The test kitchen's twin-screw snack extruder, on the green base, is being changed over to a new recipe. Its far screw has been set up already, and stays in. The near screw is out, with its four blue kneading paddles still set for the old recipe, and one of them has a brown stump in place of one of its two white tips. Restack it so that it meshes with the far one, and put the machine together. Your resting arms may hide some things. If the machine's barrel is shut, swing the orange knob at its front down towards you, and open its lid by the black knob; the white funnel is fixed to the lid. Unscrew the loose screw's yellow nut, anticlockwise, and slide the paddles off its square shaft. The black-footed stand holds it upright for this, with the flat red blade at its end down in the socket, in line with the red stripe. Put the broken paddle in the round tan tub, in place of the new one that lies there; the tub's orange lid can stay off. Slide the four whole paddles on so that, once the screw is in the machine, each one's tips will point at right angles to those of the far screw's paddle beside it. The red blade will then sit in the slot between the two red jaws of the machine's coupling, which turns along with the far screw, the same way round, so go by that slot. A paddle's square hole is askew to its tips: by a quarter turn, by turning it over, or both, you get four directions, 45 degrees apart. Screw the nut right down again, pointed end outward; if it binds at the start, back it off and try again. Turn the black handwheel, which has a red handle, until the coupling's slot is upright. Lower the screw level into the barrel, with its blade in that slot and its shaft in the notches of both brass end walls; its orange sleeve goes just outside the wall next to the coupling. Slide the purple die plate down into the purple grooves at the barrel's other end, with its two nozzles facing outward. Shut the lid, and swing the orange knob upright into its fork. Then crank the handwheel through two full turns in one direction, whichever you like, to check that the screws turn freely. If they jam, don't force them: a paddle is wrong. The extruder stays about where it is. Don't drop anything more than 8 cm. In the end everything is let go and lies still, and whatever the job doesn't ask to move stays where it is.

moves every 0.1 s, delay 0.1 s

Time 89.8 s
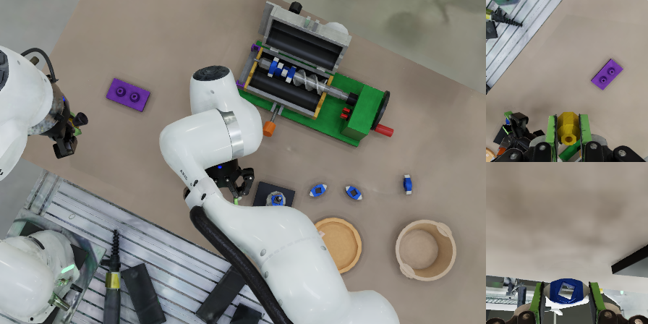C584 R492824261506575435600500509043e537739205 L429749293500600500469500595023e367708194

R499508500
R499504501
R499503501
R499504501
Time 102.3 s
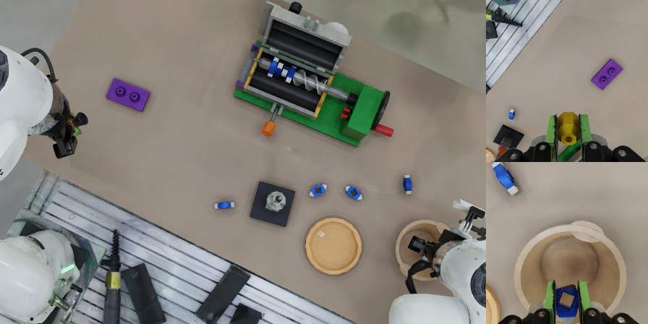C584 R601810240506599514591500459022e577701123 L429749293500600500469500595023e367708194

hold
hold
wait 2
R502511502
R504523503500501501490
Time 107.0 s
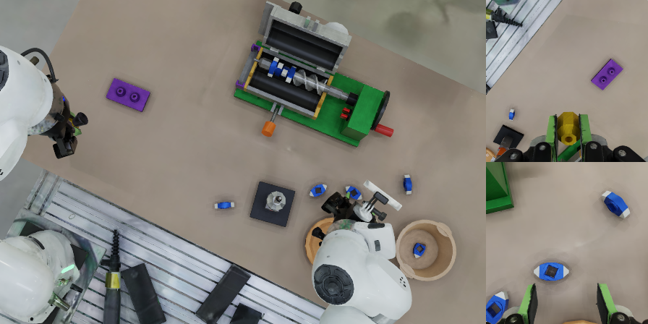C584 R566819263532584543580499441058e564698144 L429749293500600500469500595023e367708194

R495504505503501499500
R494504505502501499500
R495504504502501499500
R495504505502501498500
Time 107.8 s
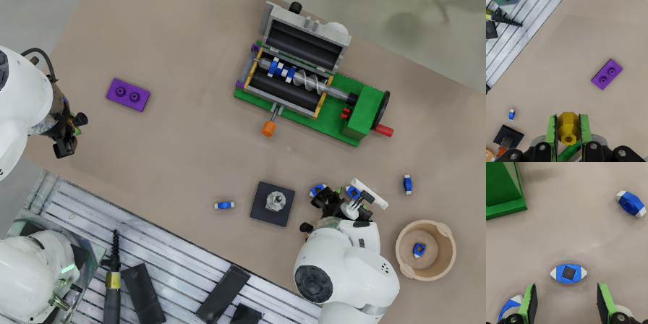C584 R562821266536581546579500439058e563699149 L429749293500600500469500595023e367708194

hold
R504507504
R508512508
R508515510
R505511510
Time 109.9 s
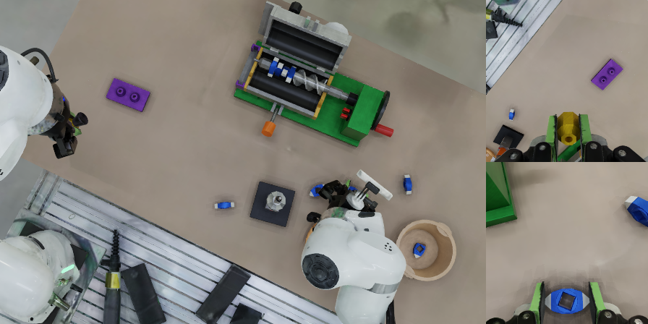C584 R566829272536581547579500439043e566700159 L429749293500600500469500595023e367708194

R494456498499506501490
R488449494498512502490
R480447494497515502490
R479446496498516501490
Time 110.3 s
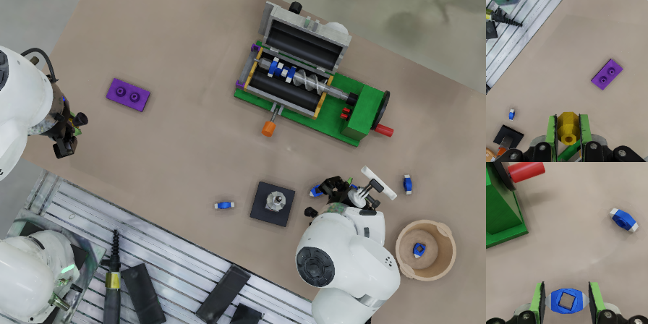C584 R563812271540582542571501430043e563699148 L429749293500600500469500595023e367708194

R480448496498516501490
R477449495498516501490
R474450494499516501490
R472451495499516500490
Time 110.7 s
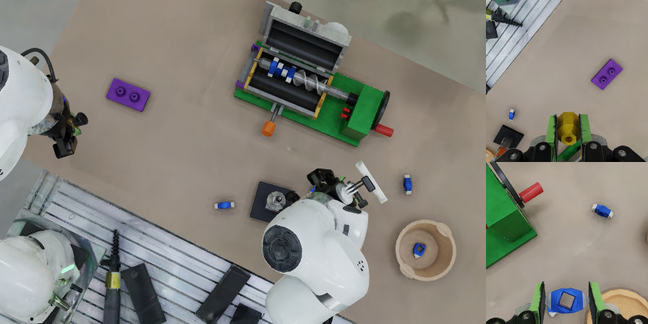C584 R554791269547583530553501415043e561698142 L429749293500600500469500595023e367708194

R468454495499516499490
R465456496499516499490
R460461495499516499490
R458463493500517499490
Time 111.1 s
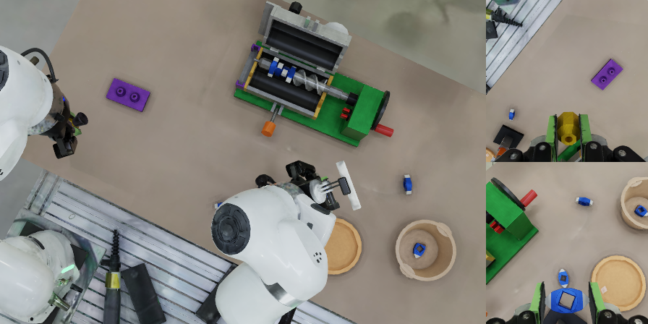C584 R541773267553583519532501405043e559699147 L429749293500600500469500595023e367708194

R466476495500513499490
R477487498500507499490
R487494500500505499490
R488494498500504499490
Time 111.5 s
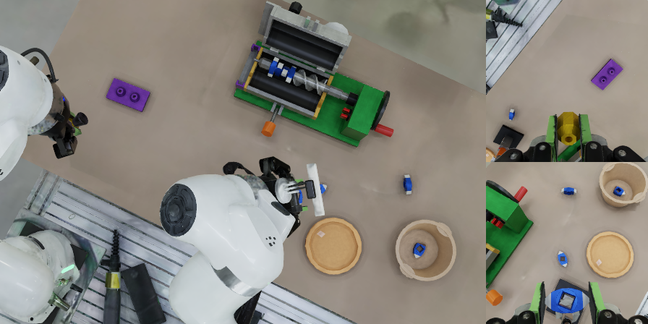C584 R528764265556582510516500401043e557701158 L429749293500600500469500595023e367708194

R489493498500503499490
R492496499500502500490
R494496500500502500490
R493496500500502500490
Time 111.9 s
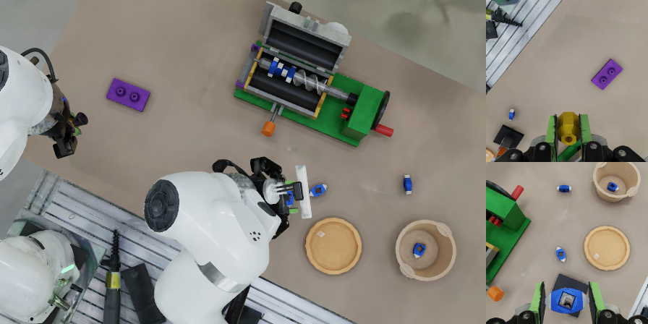C584 R524763264557582507512500401043e556702162 L429749293500600500469500595023e367708194

R493496499500502499490
R493496499501502499490
R496497500
R499498501
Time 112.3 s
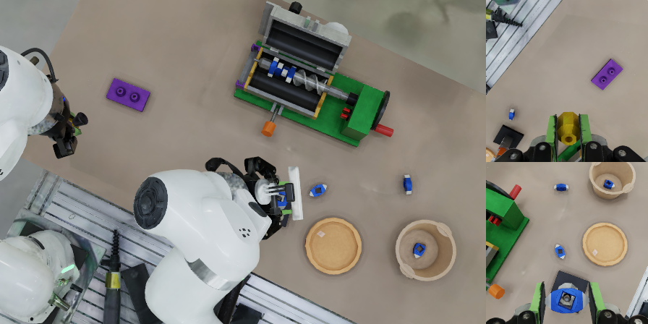C584 R522762263558581506510500400043e555703164 L429749293500600500469500595023e367708194

hold
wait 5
R500505499500501499490
R500510499
R500516499500500498490
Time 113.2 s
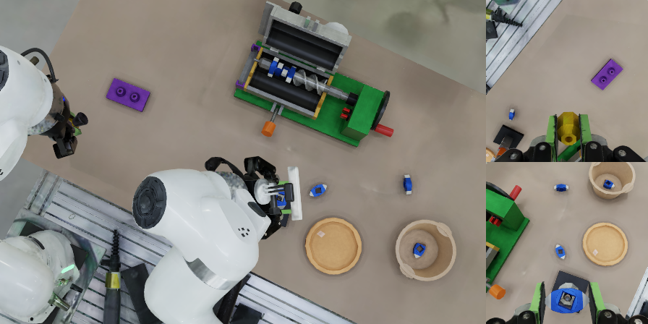C584 R522762263559581506509500400043e555703165 L429749293500600500469500595023e367708194

R500517500
R500519500
R499520500
R500521500
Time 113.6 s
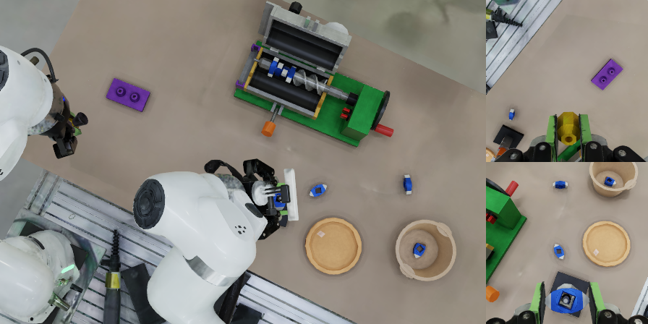C584 R522770263560580506509500400043e555703165 L429749293500600500469500595023e367708194

R500521500
R500521500
R499520500
R499512500
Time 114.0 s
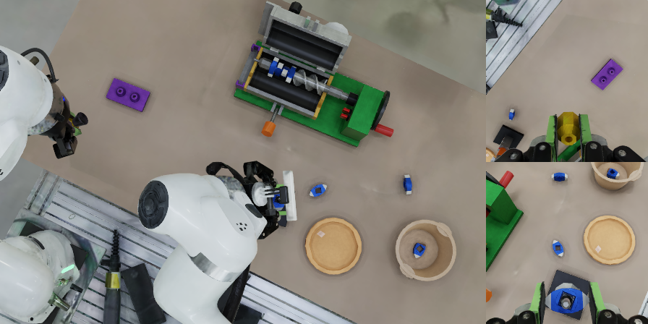C584 R522778263560580506509500400043e555703166 L429749293500600500469500595023e367708194

R500509500
R500509500
R500512500
R500510500
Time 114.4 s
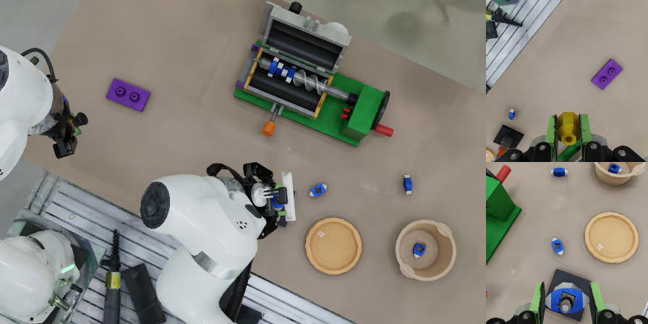C584 R522782263560580506509500400043e555704167 L429749293500600500469500595023e367708194

R500505500
R500505500
R500507500
R500509500
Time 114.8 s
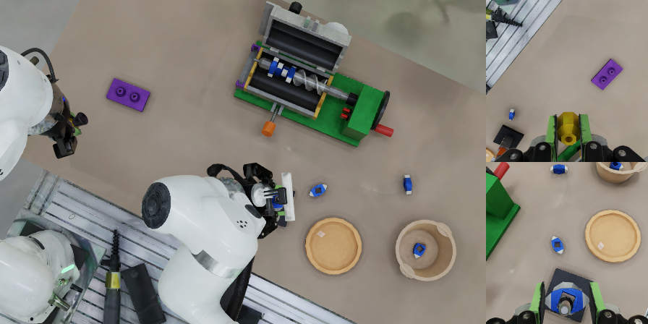C584 R522785263560580506509500400043e555704168 L429749293500600500469500595023e367708194

R499507500
R499503500
hold
hold
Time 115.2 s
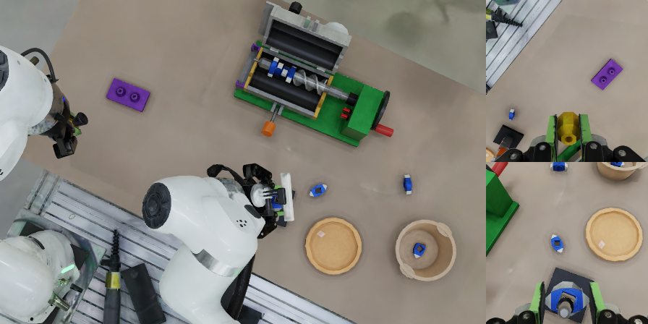C584 R521787263560580506509500400043e554704168 L429749293500600500469500595023e367708194

hold
R500500500501501500516
R500500500501501500516
R500500500500500500516
R501500500500500500510
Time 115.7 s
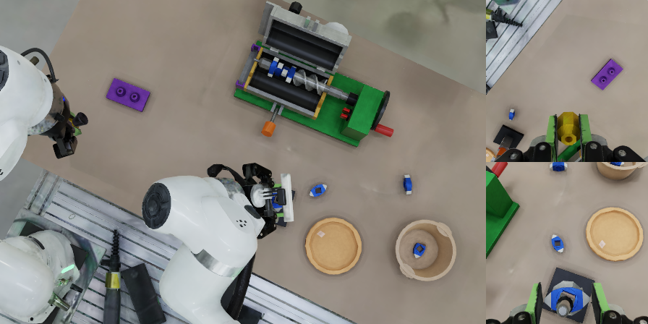C584 R521787263560580506508501400053e554704168 L429749293500600500469500595023e367708194

R492488499
R482476498
R495465499499500506500
R515465501498500512500
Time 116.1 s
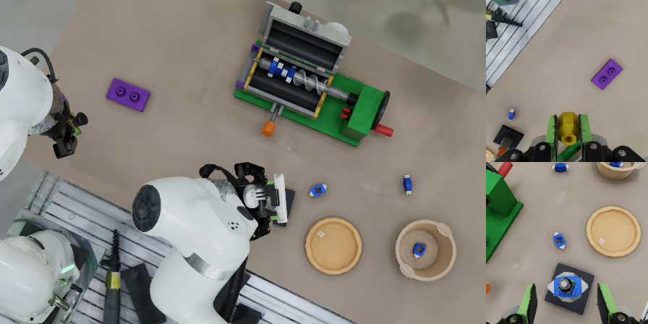C584 R517780263559580507509502400059e554704167 L429749293500600500469500595023e367708194

R536474505498500514500
R533484502499500512500
R528493502499500511500
R532494505499500512500
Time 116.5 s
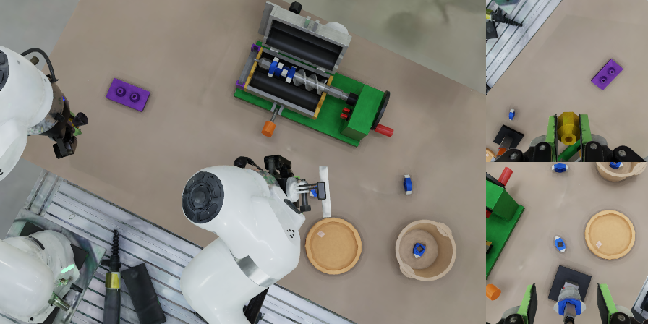C584 R529770265544590505508501400059e558700156 L429749293500600500469500595023e367708194

R535494503499500513500
R533498502499500512500
R532501503499499512500
R532503504499499512500
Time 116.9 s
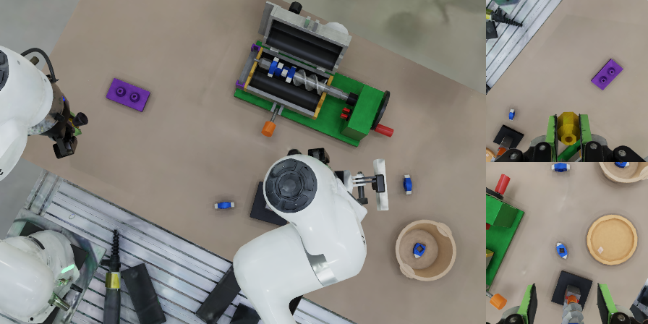C584 R544768267528596503508501400059e561699149 L429749293500600500469500595023e367708194

R533504504499500512500
R533506504499500512500
R531508504499500512500
R531510504499500512500
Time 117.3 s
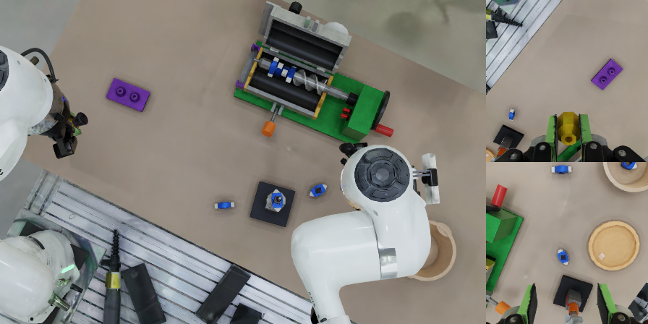C584 R558770269512599502508501400059e564699148 L429749293500600500469500595023e367708194

R531512504499500512500
R530514505499499512500
R529516505499499512500
R527518505499500512500
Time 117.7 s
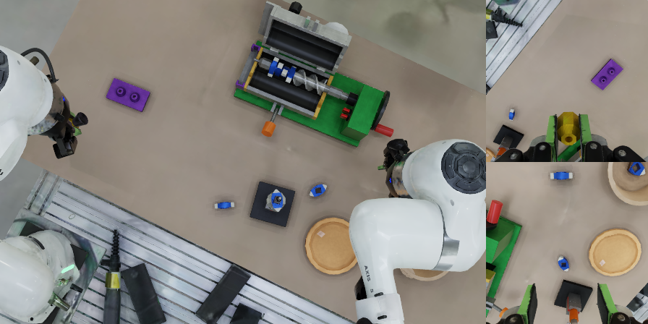C584 R571776270495600500508501400059e567699150 L429749293500600500469500595023e367708194

R526519505499500512500
R526520505499500512500
R524522506499500513500
R522524505499500513500
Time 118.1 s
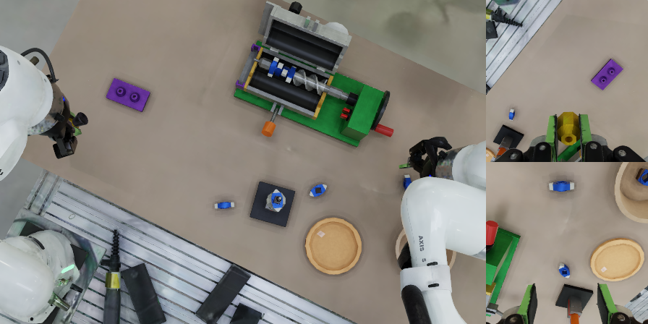C584 R583784272478598499507500400059e572700157 L429749293500600500469500595023e367708194

R521525505499499512500
R519526504499499512500
R517527504499500512500
R517529504499500512500
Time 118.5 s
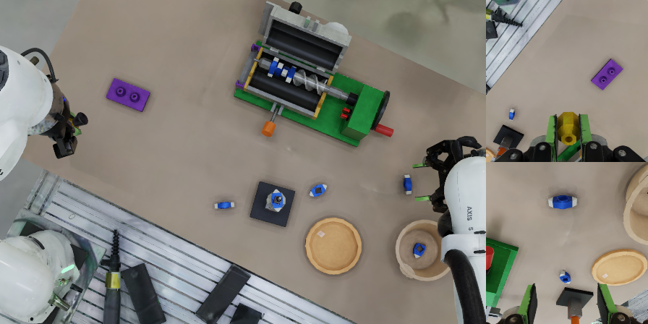C584 R592795273462592497508500400059e577703166 L429749293500600500469500595023e367708194

R514530504499500512500
R511530504499500513500
R510528504500500511500
R507517503500499507500
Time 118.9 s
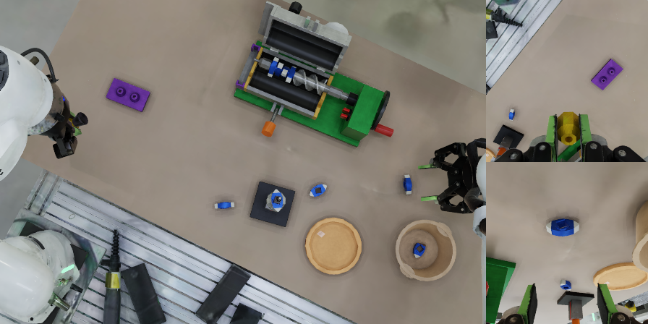C584 R598809274447585496507500400059e583708176 L429749293500600500469500595023e367708194

R503512502500499506500
R501510502499500506500
R504516502499500506500
R504514502500500505500
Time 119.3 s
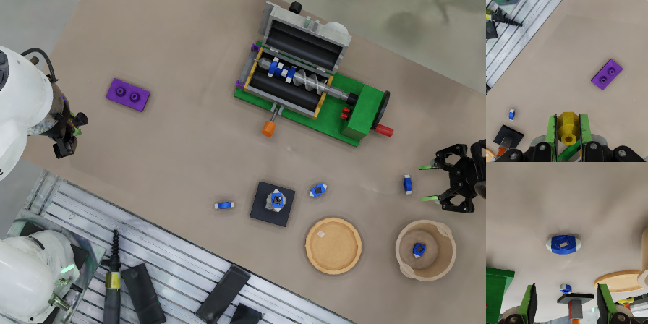C584 R600815274440580495508500400059e587712182 L429749293500600500469500595023e367708194

R501507503500500504500
R500505501500500503500
R501506501500500503500
R501507502500500503500
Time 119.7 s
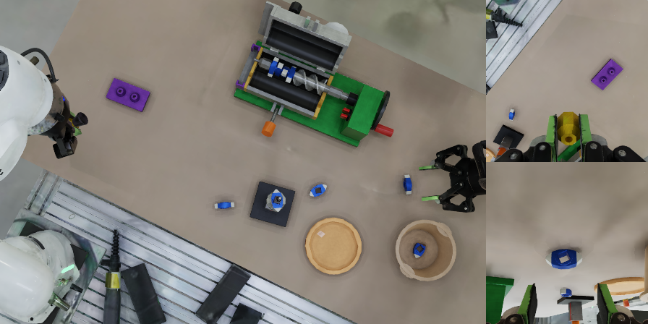C584 R601819274436577495508499400059e589714185 L429749293500600500469500595023e367708194

R501505502500500504500
R501505502500500503500
R501503502
hold
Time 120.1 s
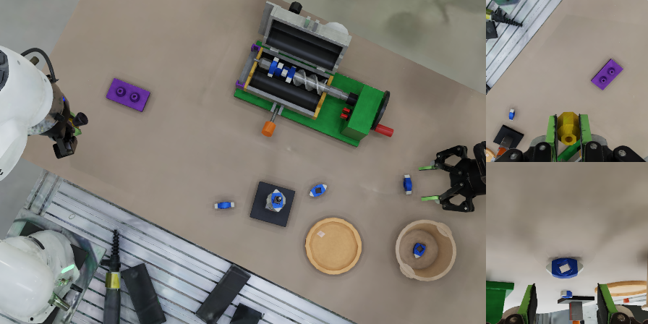C584 R601822274434575495507499400059e591716187 L429749293500600500469500595023e367708194

R499498502
hold
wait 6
R494506500
R490512500
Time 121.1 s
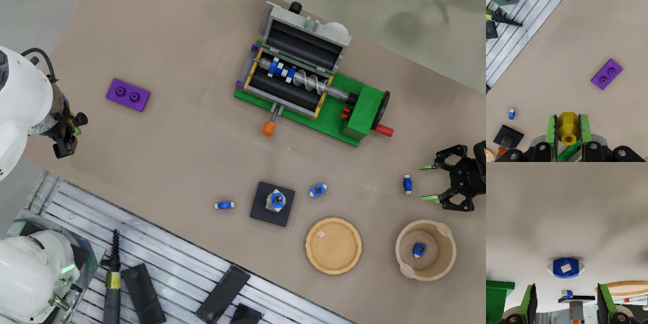C584 R601822275433574495507500400059e591717187 L429749293500600500469500595023e367708194

R488515500
R492512500500500501500
R497505500
R498504500
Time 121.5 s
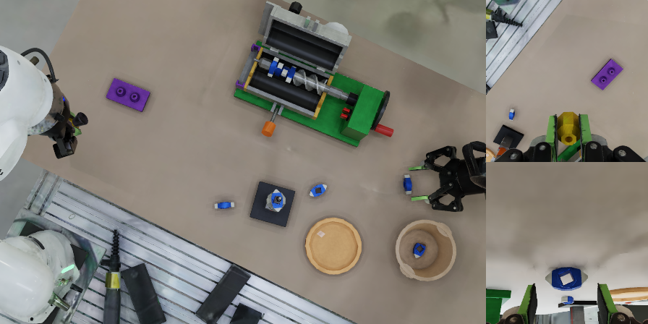C584 R597826275433574494507499400059e591717188 L429749293500600500469500595023e367708194

R496504500
R494506500
R495508500
R495507500
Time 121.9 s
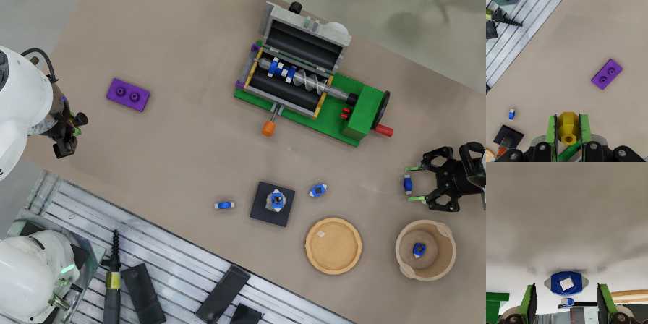C584 R595828274432573494507499400059e591717189 L429749293500600500469500595023e367708194

R496505500
R498503500501500499460
R500502500501500499460
R500501499501500500460
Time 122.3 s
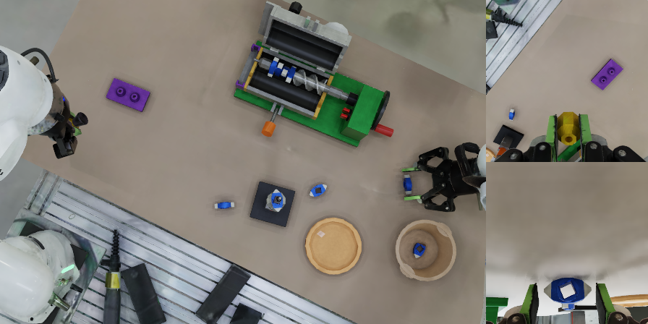C584 R594830275433574495507499400051e590718189 L429749293500600500469500595023e367708194

R499500499500500500460
R500500499500500500460
R500500499500500500460
R500500499500500500460
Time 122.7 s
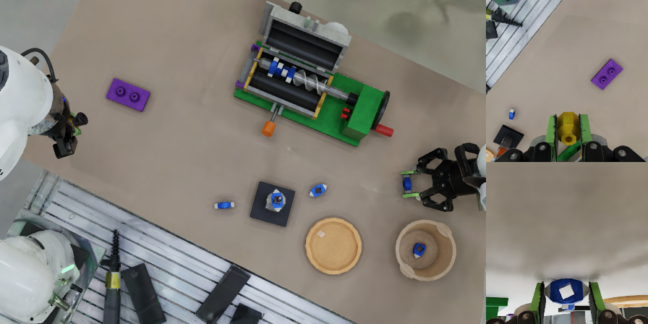C584 R594830275432574495507500400043e590717189 L429749293500600500469500595023e367708194

R500487499
R500474500500499499490
R495460499503497492490
R490457498505495486490
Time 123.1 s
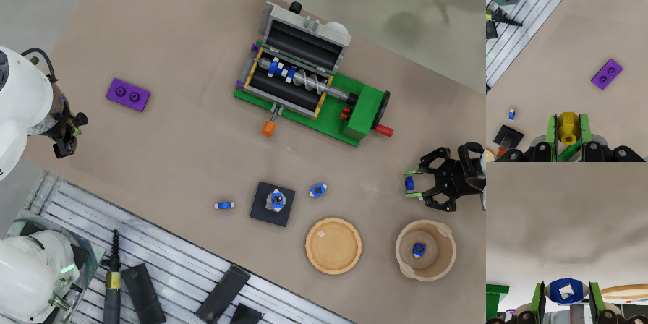C584 R594823275434575495508501400043e588714185 L429749293500600500469500595023e367708194

R483458496505494483490
R484460495505493483490
R487463497505492482490
R485463497505492482490
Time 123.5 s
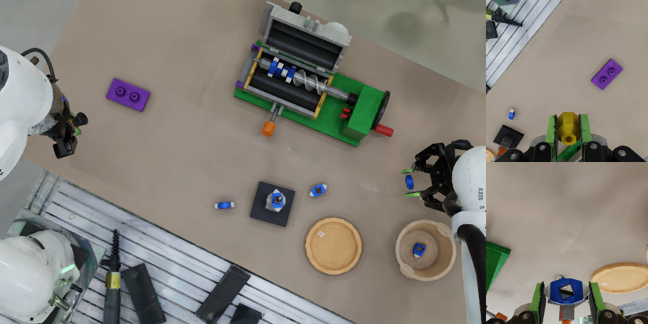C584 R588805274454589496520506402043e579705171 L429749293500600500469500595023e367708194

R481462496504492482490
R481463495504492482490
R480465495503492482490
R477465496503492482490
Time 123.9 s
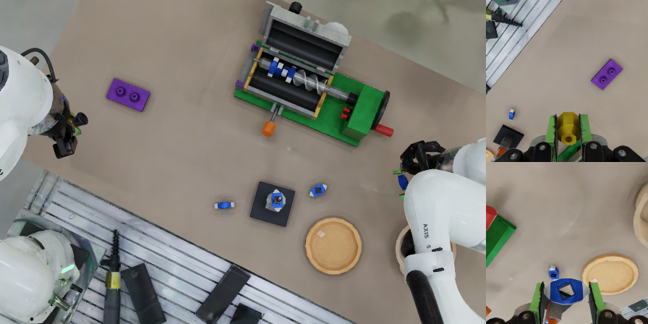C584 R580789272478598498534506406043e572700158 L429749293500600500469500595023e367708194

R475467496504492483490
R474467496505492483490
R471470494508492485490
R469472494511492486490
